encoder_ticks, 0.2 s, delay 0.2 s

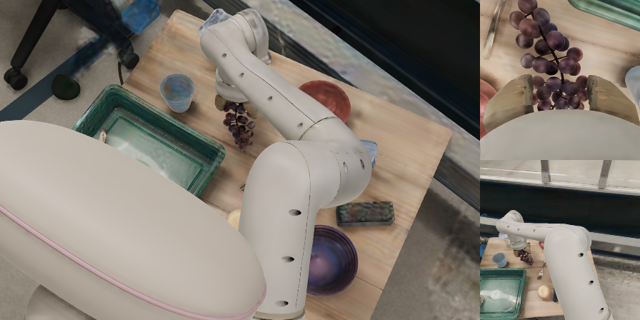R joints 18 57 49 57 -40 83 -132, 655 167 98, 0 0 -100, -21 98 0, 68. Camera 39 -147 1310, 38 19 -91, 45 -89 0
2257,2696,2606,2692,1594,2992,550,68

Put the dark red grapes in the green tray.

2259,2691,2608,2699,1594,2991,555,27
